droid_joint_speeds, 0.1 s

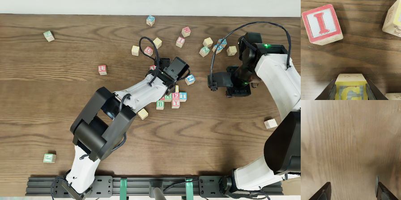R joints -3 104 80 -65 -1 -93, 334 -265 109, 0 0 -100, 100 1 0, 45. L joints -41 124 84 -29 -17 -37, 399 -24 28, 45 0 -89, 0 -100 0, 29. Camera 62 34 787, 32 -2 -95, 0 -100 2

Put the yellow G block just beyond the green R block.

[0.00, 0.00, 0.00, 0.00, 0.00, 0.00, 0.55, 0.00, 0.00, 0.00, 0.00, 0.00, 0.00, 0.81]
